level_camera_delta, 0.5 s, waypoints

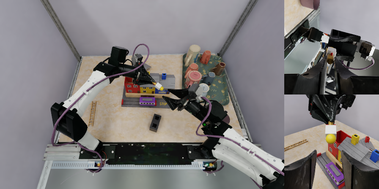R 100 568 326, -78 -21 59, 60 3 80, 43. L 30 551 385, 94 33 -2, 33 -94 9, 12. Camera 863, -3 87 50, 100 3 0

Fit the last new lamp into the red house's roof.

R475457525511500508499 L498503498499500501488
